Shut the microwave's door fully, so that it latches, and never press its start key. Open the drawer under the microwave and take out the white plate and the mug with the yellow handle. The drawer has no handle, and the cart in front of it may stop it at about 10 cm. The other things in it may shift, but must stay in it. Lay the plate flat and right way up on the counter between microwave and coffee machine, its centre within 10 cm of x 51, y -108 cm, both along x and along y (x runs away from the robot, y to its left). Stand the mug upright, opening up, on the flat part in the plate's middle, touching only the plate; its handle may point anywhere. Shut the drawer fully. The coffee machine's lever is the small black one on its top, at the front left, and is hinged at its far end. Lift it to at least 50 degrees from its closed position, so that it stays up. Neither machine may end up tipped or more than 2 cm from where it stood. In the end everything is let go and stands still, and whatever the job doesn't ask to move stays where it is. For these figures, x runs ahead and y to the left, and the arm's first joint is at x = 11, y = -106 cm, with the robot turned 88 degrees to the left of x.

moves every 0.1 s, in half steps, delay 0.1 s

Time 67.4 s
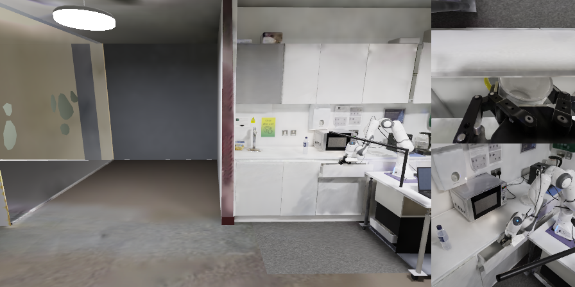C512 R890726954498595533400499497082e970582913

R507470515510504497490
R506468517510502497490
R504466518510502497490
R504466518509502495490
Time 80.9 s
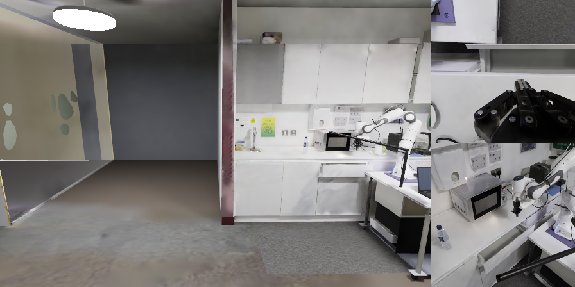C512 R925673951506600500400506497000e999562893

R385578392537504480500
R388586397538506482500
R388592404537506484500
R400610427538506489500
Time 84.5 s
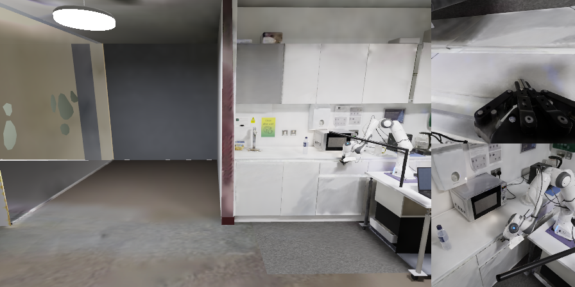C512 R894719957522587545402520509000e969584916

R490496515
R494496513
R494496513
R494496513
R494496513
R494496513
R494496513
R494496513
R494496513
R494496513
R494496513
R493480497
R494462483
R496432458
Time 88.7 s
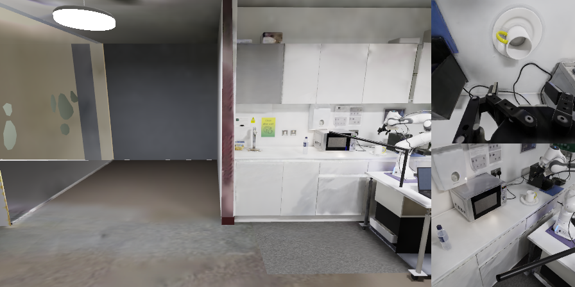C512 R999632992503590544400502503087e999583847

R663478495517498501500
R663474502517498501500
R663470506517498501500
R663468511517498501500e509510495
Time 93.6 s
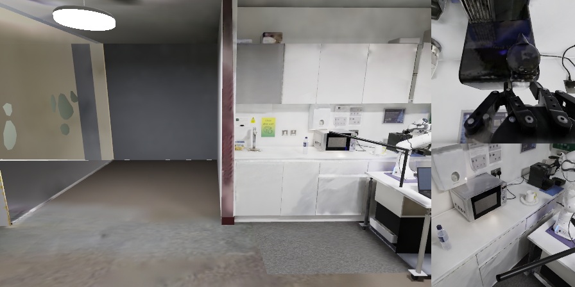C512 R999631999499561580400500499039e999596848

R503504501499500498461
R503504501
R503504501
R503504501
R503504501
R501490502493500497490
R502476503487500498490
R502462508477500497490
R503448512471500499490
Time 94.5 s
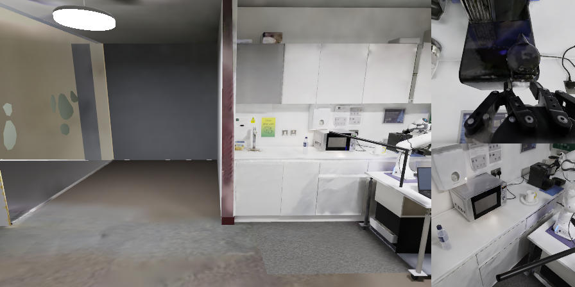C512 R999631999499562578400500499039e999595849

R503440520466500497490
R502432529464500498490
R502432538464502498490
R500432547463502501490
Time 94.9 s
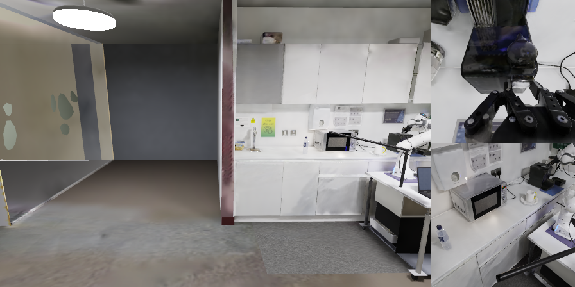C512 R999627999499575566400501497039e999589856

R501436556462504500490
R501444563461504501490
R501454563463504501490
R502466557466504502490
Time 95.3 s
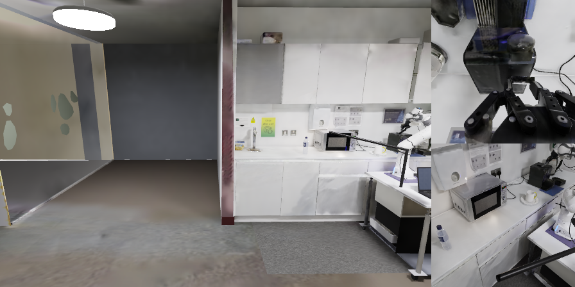C512 R999620999500585553400502496039e999582867

R502482541476504503490e472460597
R502492522486504504490e478474560
R501498509493504504490
R501500506498504504490
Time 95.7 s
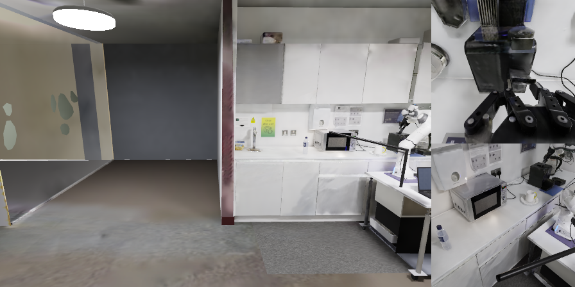C512 R999616999501591540400503496039e999575882

R500500504
R500500504
R500500504
R500500504
R500500504
R500500504
R500500504
R500500504
R500500504
R500500504500502504536
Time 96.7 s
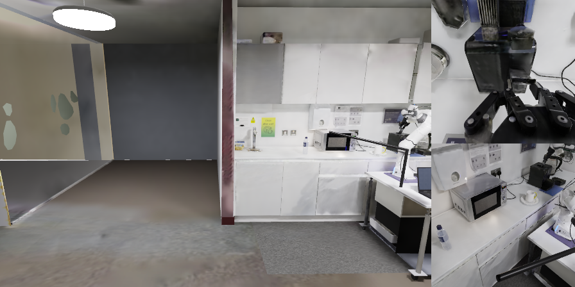C512 R999616999501592540400503497039e999575883

R500500504500502504536
R500500504500502504536
R498500501499502505528
R497500499499502505518
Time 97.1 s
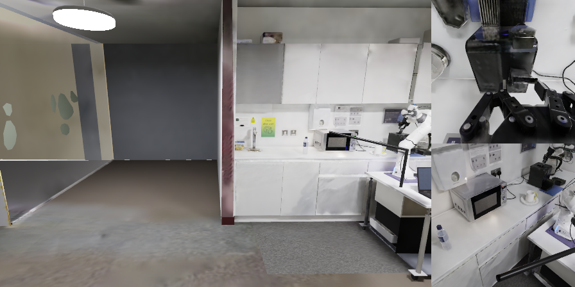C512 R999616999502592540400503497061e999574883

R496500498499502505509
R495500496
R495500496
R495500496
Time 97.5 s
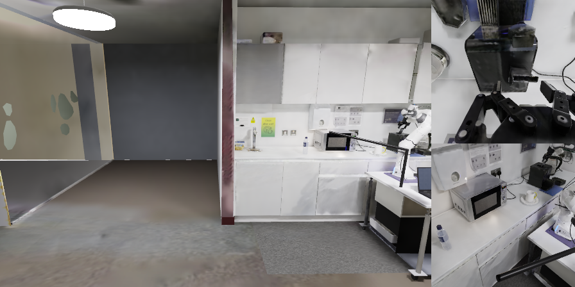C512 R999616999501592540400502498075e999574884

R497502495
R497502495
R498500497
hold
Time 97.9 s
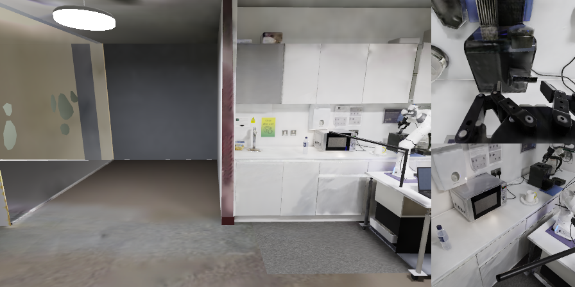C512 R999616999500592540400501498075e999574884

R498480489
R499460482
R500452453503500501513
R499450426503500501513
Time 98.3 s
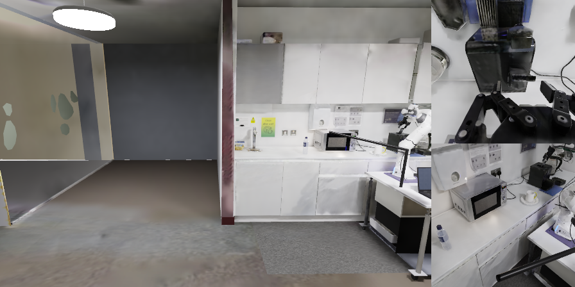C512 R999614999500592539400501498076e999574883

R500470392503500501510
R499490372
R496506381
R492514395504494500500
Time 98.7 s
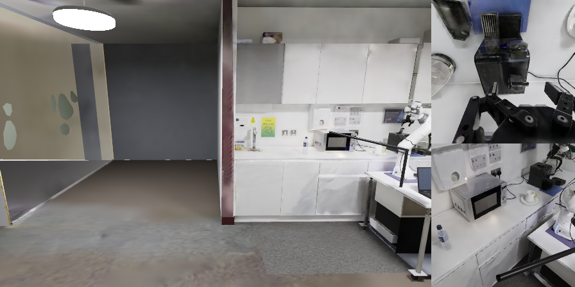C512 R999608999501593538400500501087e999575875

R489512432506494499500
R488510461505492497500
R489508481504492495500
R492506491503494493500
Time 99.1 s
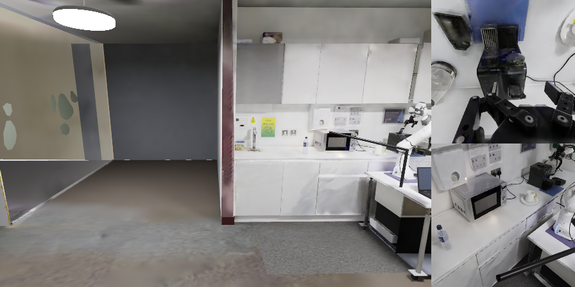C512 R999609997498592539400498500087e999578865

R495504491502494492500
R498502492502496492500
R499500494503496493500
R501500495
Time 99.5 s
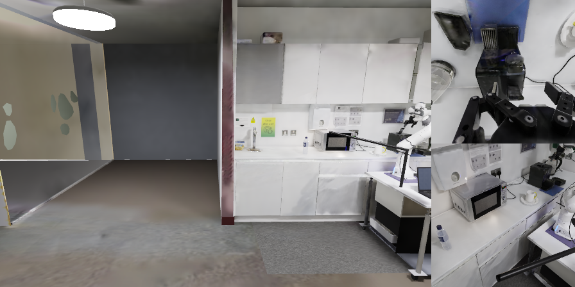C512 R999610997499592538400500499087e999579864

hold
hold
R503500505
R501500506
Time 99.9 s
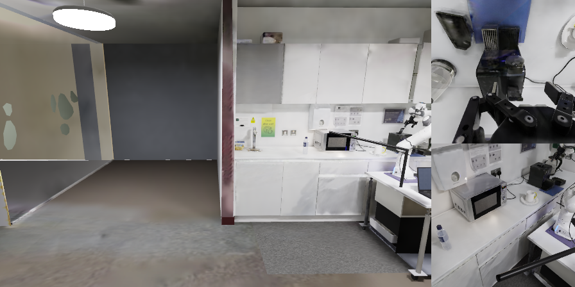C512 R999610996500592539400501498087e999580862

R500500504
hold
hold
hold
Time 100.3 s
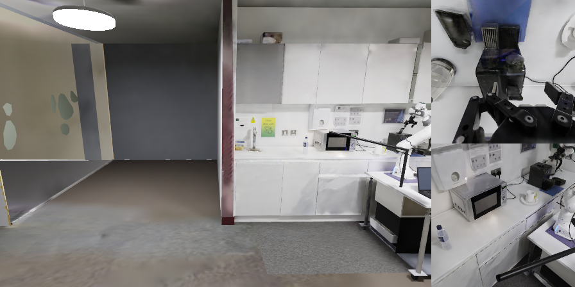C512 R999610996500592540400501497087e999580862

hold
hold
hold
hold
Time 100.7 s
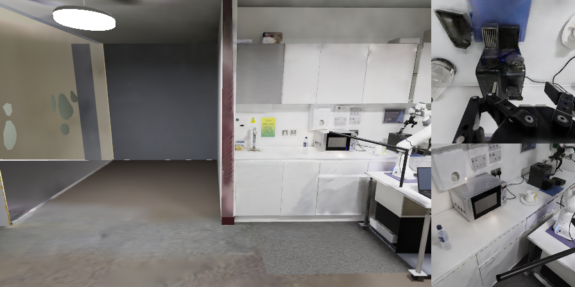C512 R999610996500592540400501497087e999580862

hold
hold
hold
hold
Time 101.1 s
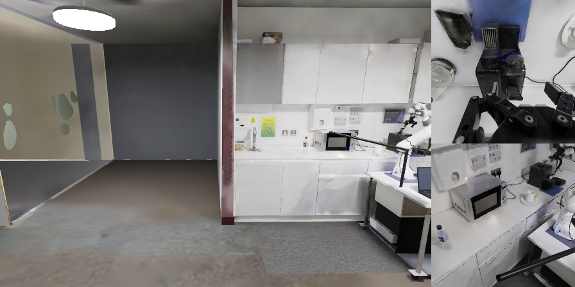C512 R999610996500592540400501497087e999580862

hold
hold
hold
hold
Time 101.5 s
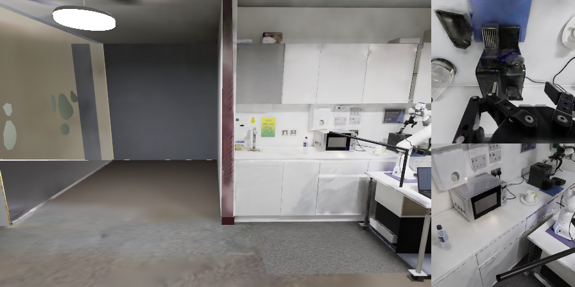C512 R999610996500592540400501497087e999580862

done
